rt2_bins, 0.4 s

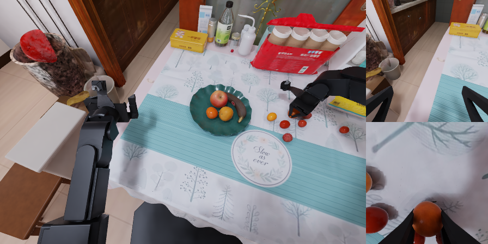R 577 -428 18, 0 -1 -100, 68 -74 1, 31. L 559 235 140, 94 0 -34, 0 -100 0, 99. Base. Camera 217 23 568, 50 0 -87, 0 -100 0

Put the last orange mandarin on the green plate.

0 132 125 145 123 134 125 188 128 128 128 128 128 128 3 128 128 128
